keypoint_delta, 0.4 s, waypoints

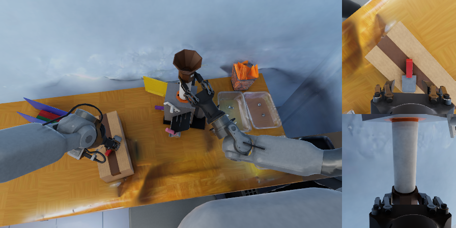R 56 672 487, -54 -28 79, -82 -1 -57, 54. L -230 849 290, 8 98 18, -90 0 43, 61. Camera 990, 0 90 44, 100 0 0

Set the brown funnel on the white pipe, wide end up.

R500511500466499477533500523 L500500500496500502504500498
